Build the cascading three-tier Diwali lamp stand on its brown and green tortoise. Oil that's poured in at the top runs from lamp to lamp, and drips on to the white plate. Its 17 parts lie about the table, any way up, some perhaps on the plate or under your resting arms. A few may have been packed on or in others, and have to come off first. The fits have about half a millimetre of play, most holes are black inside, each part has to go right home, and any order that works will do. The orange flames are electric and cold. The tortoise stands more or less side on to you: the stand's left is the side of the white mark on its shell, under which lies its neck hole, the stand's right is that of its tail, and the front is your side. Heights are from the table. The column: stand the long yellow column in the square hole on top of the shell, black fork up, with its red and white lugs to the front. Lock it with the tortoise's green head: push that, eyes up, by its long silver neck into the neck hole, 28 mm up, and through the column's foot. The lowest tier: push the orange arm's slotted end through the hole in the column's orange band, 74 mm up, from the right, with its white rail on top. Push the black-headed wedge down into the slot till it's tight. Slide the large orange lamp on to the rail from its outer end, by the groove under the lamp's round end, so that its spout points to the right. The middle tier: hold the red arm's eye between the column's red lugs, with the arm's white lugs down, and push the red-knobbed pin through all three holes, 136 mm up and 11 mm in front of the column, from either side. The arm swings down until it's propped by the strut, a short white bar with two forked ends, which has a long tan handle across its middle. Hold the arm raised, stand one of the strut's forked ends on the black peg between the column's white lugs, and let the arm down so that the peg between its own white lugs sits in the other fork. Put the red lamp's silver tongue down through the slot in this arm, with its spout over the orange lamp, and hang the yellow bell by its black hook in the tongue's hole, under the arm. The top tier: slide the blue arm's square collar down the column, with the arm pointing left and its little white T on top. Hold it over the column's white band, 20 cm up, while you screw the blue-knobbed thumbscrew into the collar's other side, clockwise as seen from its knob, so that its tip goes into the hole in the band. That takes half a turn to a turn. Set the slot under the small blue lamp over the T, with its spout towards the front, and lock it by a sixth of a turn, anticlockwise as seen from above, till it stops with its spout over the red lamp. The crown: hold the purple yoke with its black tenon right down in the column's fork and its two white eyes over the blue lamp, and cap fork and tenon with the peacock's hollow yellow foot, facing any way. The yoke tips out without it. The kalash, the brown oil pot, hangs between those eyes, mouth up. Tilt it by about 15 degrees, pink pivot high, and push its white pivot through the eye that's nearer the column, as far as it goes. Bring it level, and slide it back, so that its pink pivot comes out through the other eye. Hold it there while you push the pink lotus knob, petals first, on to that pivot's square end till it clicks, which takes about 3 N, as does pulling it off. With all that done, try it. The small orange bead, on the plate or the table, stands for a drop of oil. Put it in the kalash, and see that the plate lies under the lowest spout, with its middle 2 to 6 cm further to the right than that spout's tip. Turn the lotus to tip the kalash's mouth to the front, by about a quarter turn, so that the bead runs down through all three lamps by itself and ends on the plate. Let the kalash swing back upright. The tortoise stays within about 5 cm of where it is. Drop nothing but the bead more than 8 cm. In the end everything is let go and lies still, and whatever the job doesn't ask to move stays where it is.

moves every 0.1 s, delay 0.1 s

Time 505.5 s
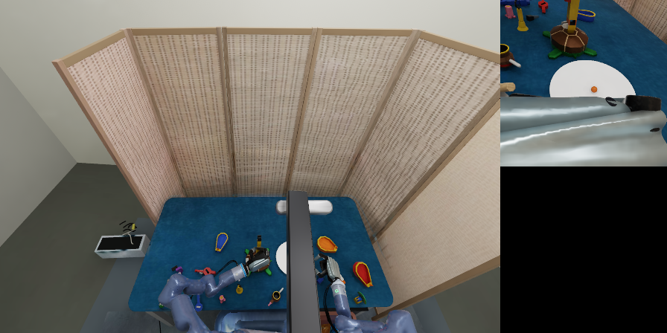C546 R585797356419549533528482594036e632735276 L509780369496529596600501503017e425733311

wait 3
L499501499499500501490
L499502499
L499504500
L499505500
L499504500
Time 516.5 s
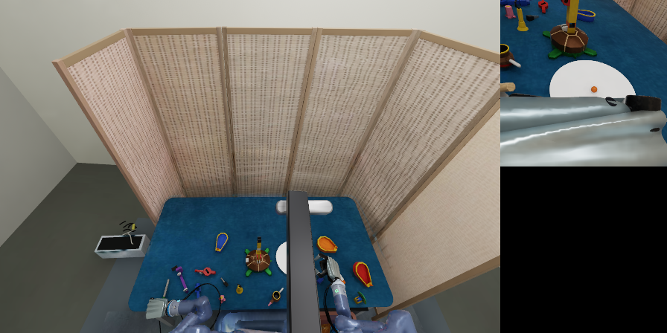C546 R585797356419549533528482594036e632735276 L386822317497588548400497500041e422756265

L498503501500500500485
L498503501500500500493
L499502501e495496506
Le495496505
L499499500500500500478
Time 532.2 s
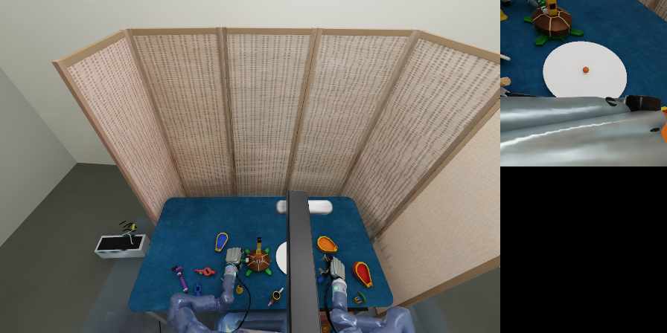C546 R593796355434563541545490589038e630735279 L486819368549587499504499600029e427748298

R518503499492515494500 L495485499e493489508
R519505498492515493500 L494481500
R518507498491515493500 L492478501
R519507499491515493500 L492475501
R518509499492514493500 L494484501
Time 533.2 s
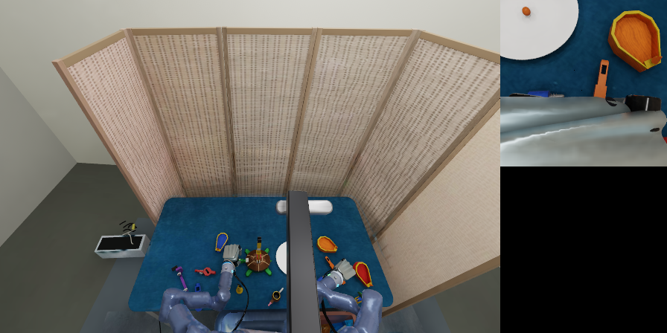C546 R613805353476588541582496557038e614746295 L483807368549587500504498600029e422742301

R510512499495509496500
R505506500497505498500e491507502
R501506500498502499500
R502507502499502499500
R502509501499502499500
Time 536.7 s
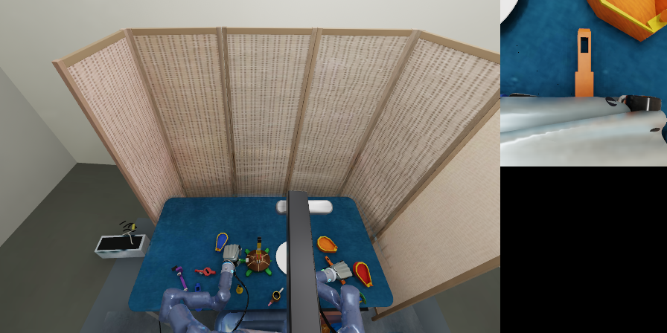C546 R618823357489593535590495544019e598752301 L483808368549587500503499600030e422742301

R501482500
R502477500
R502485500
R502495499
hold
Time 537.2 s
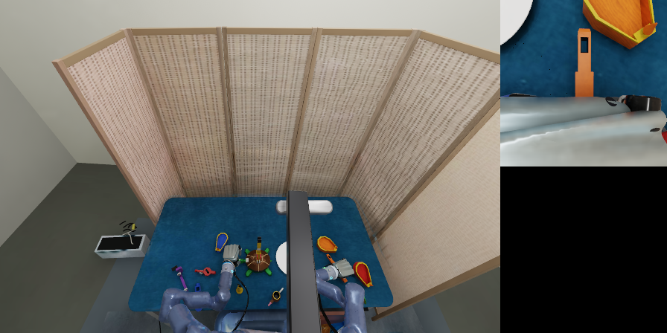C546 R618816357489593535590494544019e601749302 L483808368549587500503499600030e422742301

hold
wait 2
R487498505500494500490
R473497511499487499490
R472497512499487499490
R471498512499487500490
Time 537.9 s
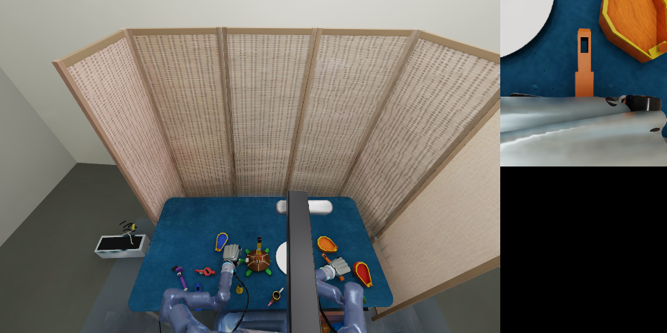C546 R612815360486594532585494553019e601749303 L483808368549587500503499600030e422742301

R468497512499486500490
R470497511500487500490
R470498510499487499490
R466498511499485499490
R467497511500486500490
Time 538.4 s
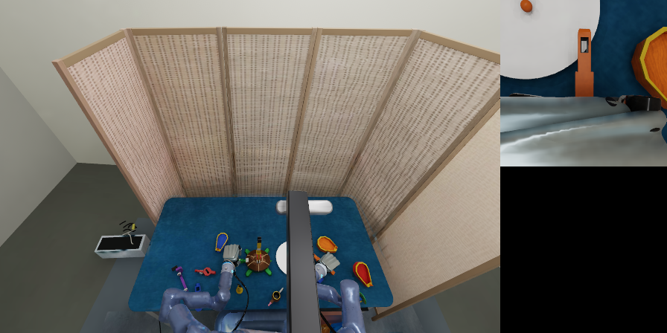C546 R598814364480594527571495571019e598748305 L483808368549587500503499600030e422742301

R468497509499487500490
R466497508499486500490
R467498508499487500490
R467498507499487499490e490491510
R464497507499485499490e490490511
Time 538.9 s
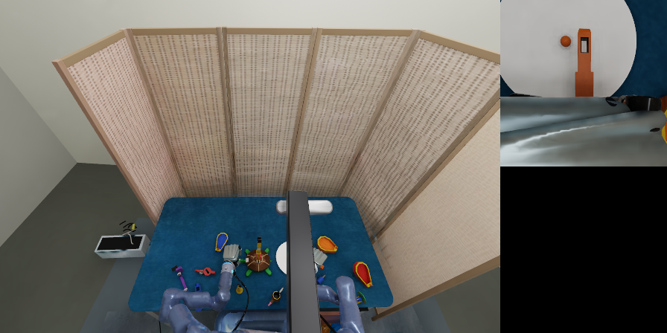C546 R584813368476595521555496584019e595746307 L483808368549587500503499600030e422742301

R466498506499486500490
R468497505499487500490
R464497505499486499490
R466497505499487500490
R465497503499486500490
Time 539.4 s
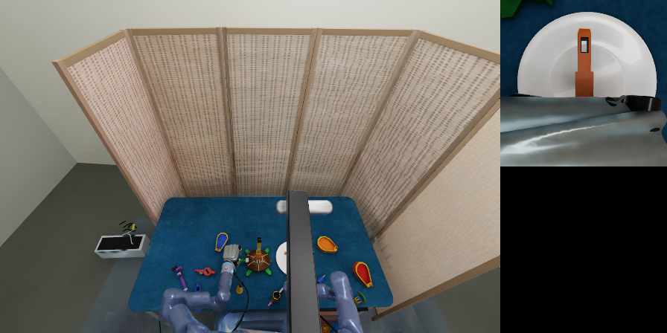C546 R565812371473596512531497595019e590742312 L483808368549587500503499600030e422742301

R464497503499485500490
R466497503500487500490
R469497502500488500490
R470498500499488499490
R473498500499489499490e491491507
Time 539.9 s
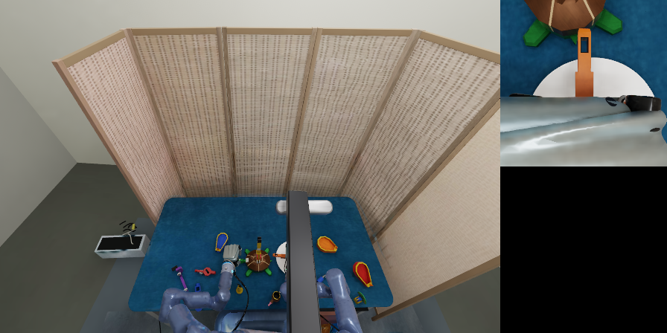C546 R549811371472596504510498600019e587740314 L483808368549587500503499600030e422742301

R478498501500492500490
R486499500500495500490
R488499500499496500490
R489499500
R489499500
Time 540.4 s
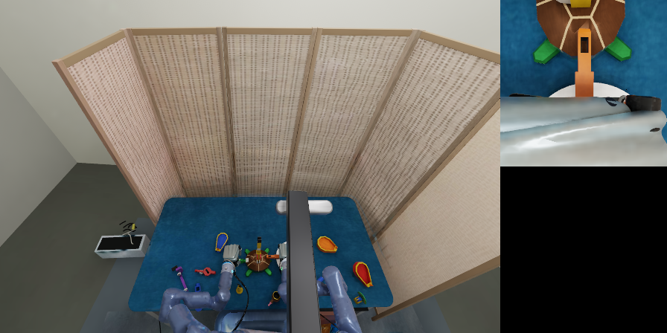C546 R541810371472596500499499600019e584738316 L483808368549587500503499600030e422742301

R490500499500498500490
R491500499
R491500500500498500490
R490500500
R493499500e494494503
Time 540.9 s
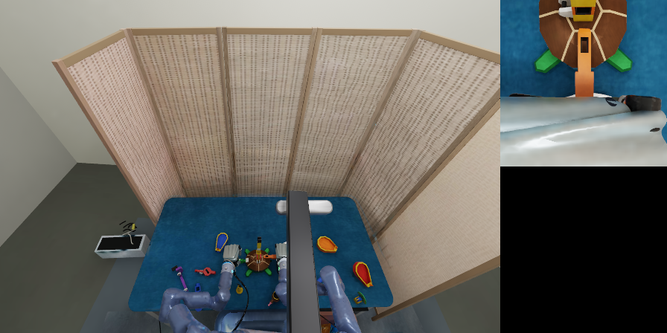C546 R537810371472596500497499600019e582738316 L483808368549587500503499600030e422742301

R497500500e496494503
hold
hold
R498499500
R498499500
hold
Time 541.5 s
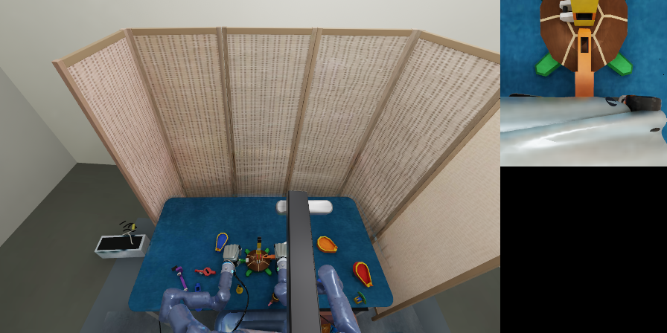C546 R536810371473596499496500600019e580736317 L483808368549587500503499600030e422742301

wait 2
R499499500
R498498500501500499490
R497498500
R498498500502501499490
R498498500
R496499500
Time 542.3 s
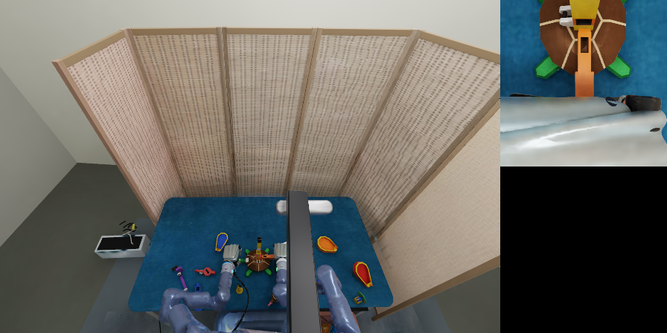C546 R535809371473596501496498600019e578736317 L483808368549587500503499600030e422742301

R496499500e490496502
R497500500e490495502
R498500500
R498500500
R496500499
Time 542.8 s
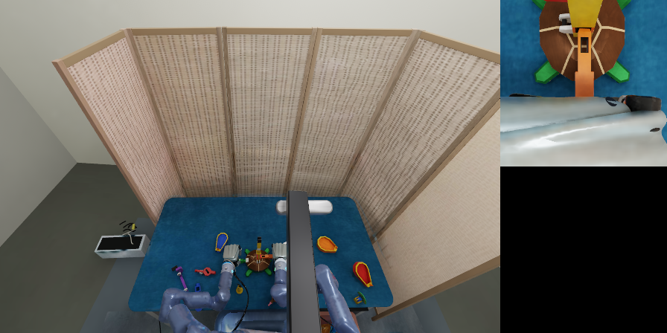C546 R533809371473596502497497600019e575735317 L483808368549587500503499600030e422742301

R495500500
R494500500
R494500500
R500500500
R500500500
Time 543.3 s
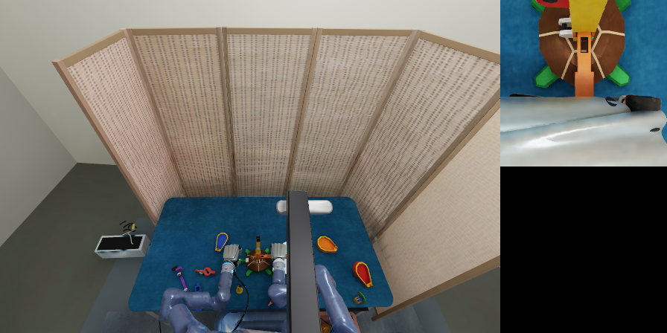C546 R531809371474597502497498600019e573736317 L483808368549587500503499600030e422742301

hold
hold
hold
R500500499500501499490
R500499498
hold
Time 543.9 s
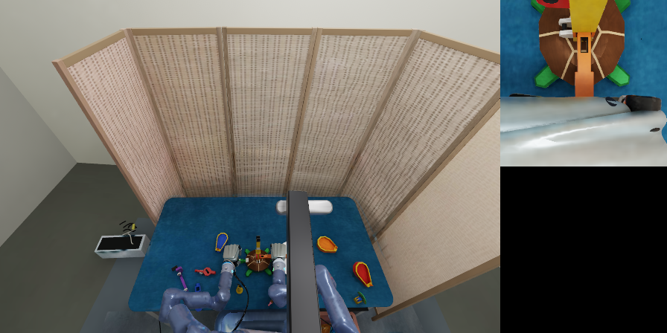C546 R531809371474597502498497600019e573736317 L483808368549587500503499600030e422742301

hold
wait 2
R497500500
R494500500
R495501499
R500500500
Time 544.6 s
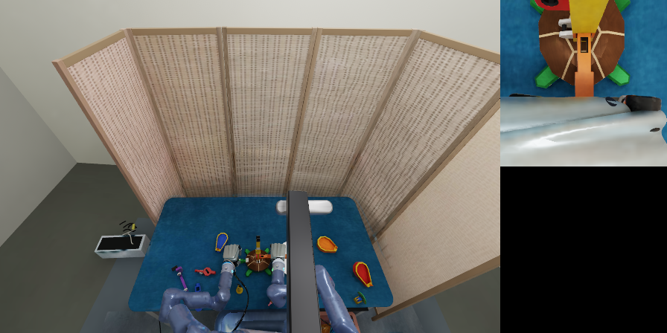C546 R531808371475597502499497600019e572736317 L483808368549587500503499600030e422742301

R500500500500500500490
hold
hold
hold
hold
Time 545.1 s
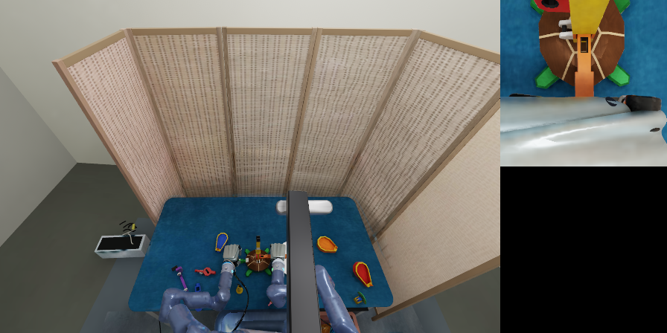C546 R531808371475597502499497600019e571736317 L483808368549587500503499600030e422742301

hold
R500501500500499501490
R497501500
R494501499
R493500499
R500500500500500500490
hold
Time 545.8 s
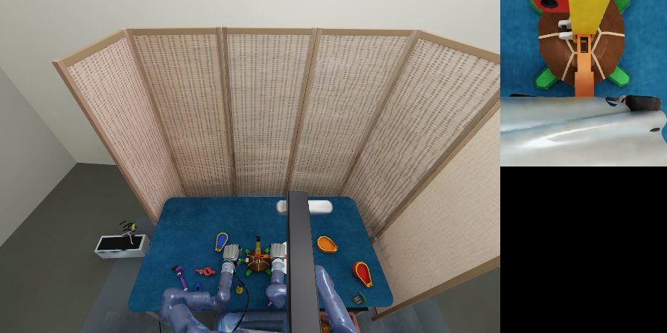C546 R531809371475597502499497600019e571736317 L483808368549587500503499600030e422742301

hold
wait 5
R500500500500499501490
R500499501500498501490
R500499501500497501490
hold
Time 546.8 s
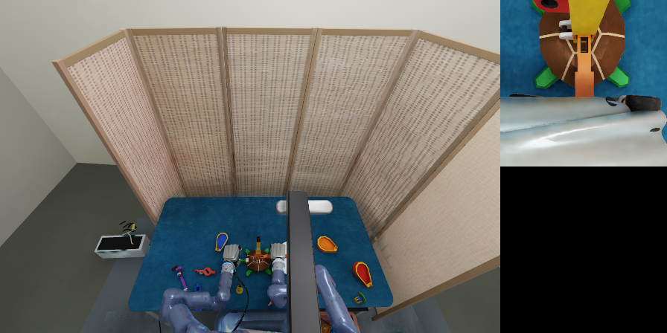C546 R531808371474597502497497600019e572736317 L483808368549587500503499600030e422742301

Re499496502
Re498496502
hold
hold
R497500500
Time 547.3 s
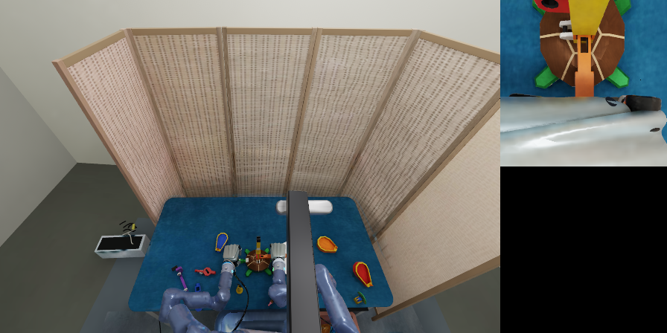C546 R531808371474596502496497600019e573735318 L483808368549587500503499600030e422742301

R494501499
R493501499
R500500500
R500500500
hold
hold
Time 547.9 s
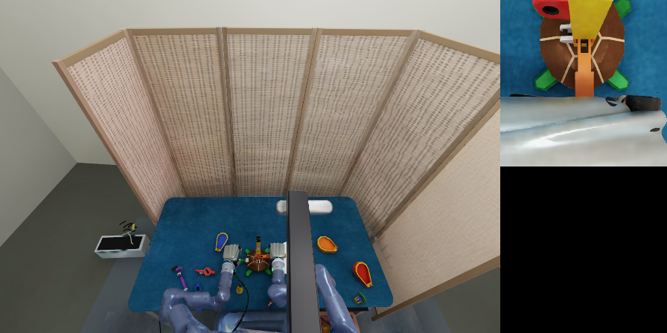C546 R530808371474596502495497600019e572735318 L483808368549587500503499600030e422742301

hold
hold
R501501501500499499490
hold
R501501501500498500490
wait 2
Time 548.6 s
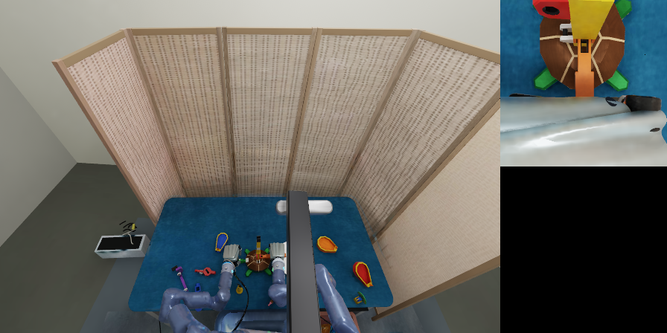C546 R530808371474597501494497600019e572734318 L483808368549587500503499600030e422742301

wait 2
R498500500
R495500499
R493500499
R500500500
R500500500500500500490
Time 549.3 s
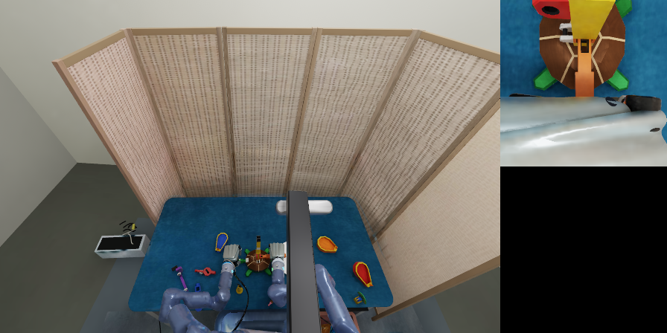C546 R530809371475597501494497600019e572735318 L483808368549587500503499600030e422742301

hold
hold
hold
hold
R500498499500500499490
R500496499500501497490
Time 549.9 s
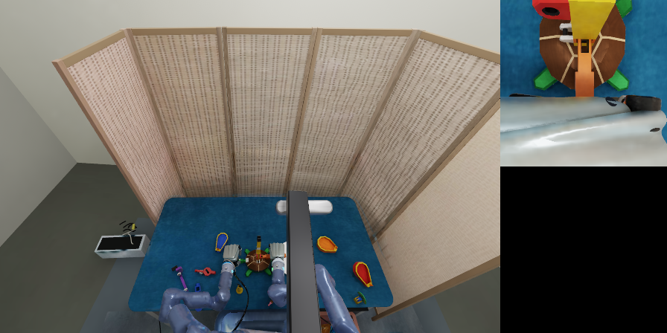C546 R530809371475597501494497600019e572735318 L483808368549587500503499600030e422742301

R500497499
hold
hold
hold
R498500500
R495500500
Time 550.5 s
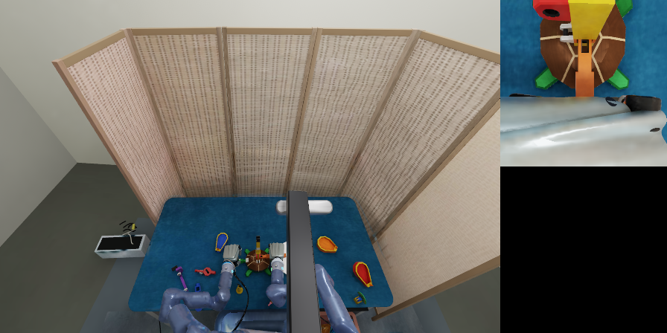C546 R530808371477597501495497600019e570734318 L483808368549587500503499600030e422742301

R494500499
R500500500
R500500500500500500490
hold
hold
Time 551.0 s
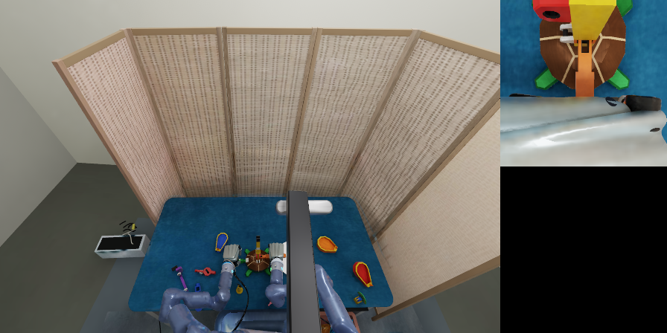C546 R529808371478598502496497600019e569734318 L483808368549587500503499600030e422742301

hold
hold
R500499500500499501490
R501499501
hold
hold
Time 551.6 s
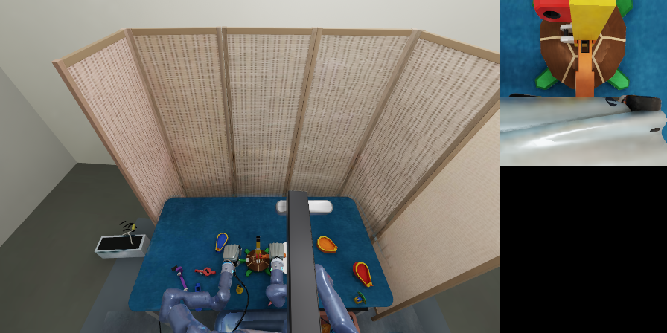C546 R529808371477597501495498600019e570734318 L483808368549587500503499600030e422742301

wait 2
R497500500
R494500500
R494500500
R500500500
R500500500500500500490
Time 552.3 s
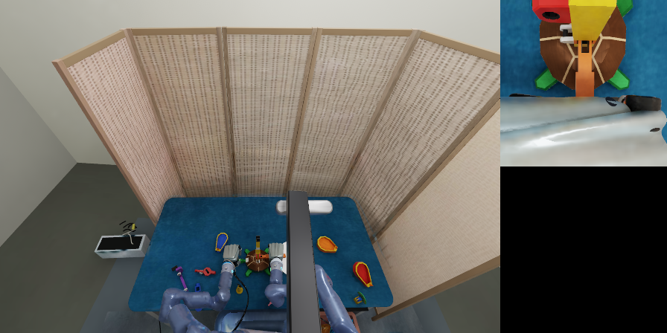C546 R529808371478597501496498600019e569735317 L483808368549587500503499600031e422742301

hold
hold
hold
hold
R500498500500500499490
R501497500500499498490
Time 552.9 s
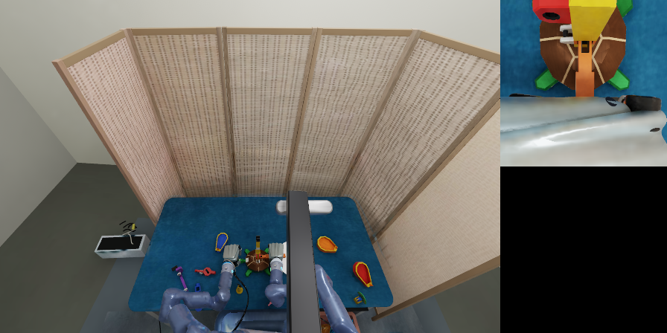C546 R529808371478598501496498600019e569734317 L483808368549587500503499600031e422742301

R501498500
hold
hold
hold
R497499500
R494499500
